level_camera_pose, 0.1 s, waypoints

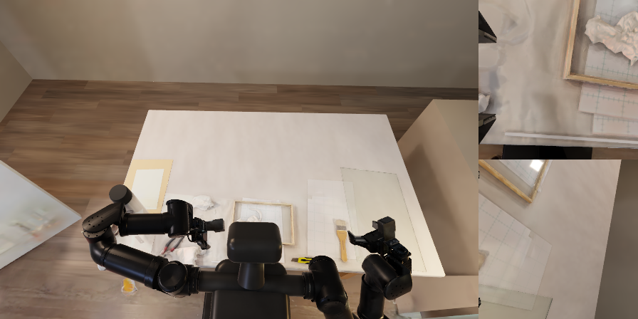R 466 1013 340, -27 59 76, 94 -1 34, 107. L -163 1181 346, 25 97 3, 6 1 -100, 74. Camera 1270, -1 83 55, 100 1 0
R616753335473559576594499534107 L459795336525597503506501400074

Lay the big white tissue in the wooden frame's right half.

L437793321525597502507501400074
